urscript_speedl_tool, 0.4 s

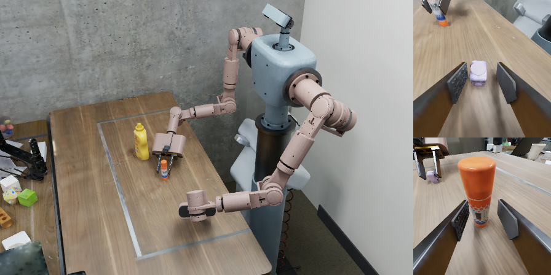R -201 1286 1606, -14 46 -88, -99 0 16, 45. L -45 1308 1398, -5 57 82, 100 -1 6, 45. Camera 1334, 0 56 83, 100 0 0

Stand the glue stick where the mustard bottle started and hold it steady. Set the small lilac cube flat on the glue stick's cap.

speedl(in_tool([0.006, -0.006, 0.010, 0.02, 0.00, 0.01]), a=5) # right
rq_move(159) # right
speedl(in_tool([-0.003, 0.001, 0.002, -0.02, 0.01, -0.01]), a=5) # left
rq_move(158) # left
